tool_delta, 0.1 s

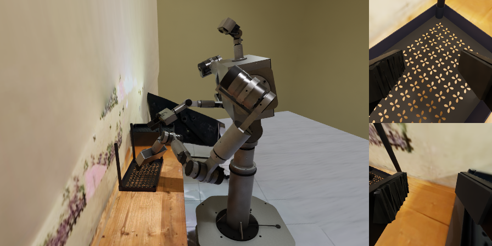R -215 507 1331, -82 42 -39, -42 2 91, 61. L -221 629 1060, -44 77 46, 72 -1 70, 72. Base. Head 0 57. Camera 677, 0 34 94, 100 0 0

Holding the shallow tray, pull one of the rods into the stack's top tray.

R500500500500500500499 L505502505500500501500 B500500500 E500500
